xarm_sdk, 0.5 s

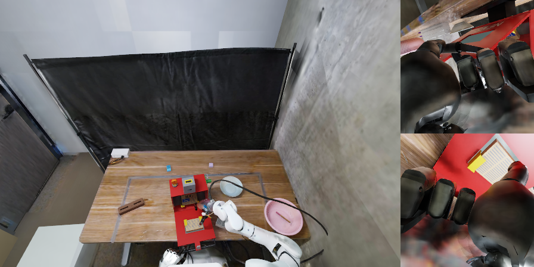R 382 -44 163, -25 27 -93, -96 -18 20, 86, tips -8 -110 247, -8 -211 247, 13 -140 144, 30 -147 140, 45 -146 122. L 223 47 72, 53 -66 -53, 73 3 69, 13, tips -36 147 235, -37 168 234, -17 145 148, 0 151 137, 18 158 128. Camera -85 -9 1340, 71 -4 -71, -5 -100 1
right.set_servo_cartesian([382.3, -44.1, 163.4, 167.8, 17.9, -83.0])
right.set_gripper_position(766)
right.move_thumb(-8.0, -109.8, 246.7)
right.move_index(-8.1, -211.5, 247.2)
right.move_middle(12.8, -139.7, 144.1)
right.move_ring(29.6, -147.0, 139.6)
right.move_little(45.1, -146.1, 122.3)
left.set_servo_cartesian([223.3, 47.1, 71.5, 127.6, 29.8, 59.7])
left.set_gripper_position(116)
left.move_thumb(-36.1, 146.8, 234.8)
left.move_index(-36.9, 168.3, 234.4)
left.move_middle(-16.7, 144.8, 148.4)
left.move_ring(-0.1, 151.2, 137.4)
left.move_little(18.2, 158.0, 127.8)

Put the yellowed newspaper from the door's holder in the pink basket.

right.set_servo_cartesian([381.4, -33.5, 162.9, 167.8, 17.9, -82.9])
right.set_gripper_position(781)
right.move_thumb(-7.9, -110.1, 246.8)
right.move_index(-7.8, -210.6, 247.3)
left.set_servo_cartesian([226.5, 48.3, 73.5, 127.2, 29.5, 59.8])
left.set_gripper_position(0)
left.move_thumb(-36.1, 146.6, 234.9)
left.move_ring(-0.1, 151.2, 137.5)
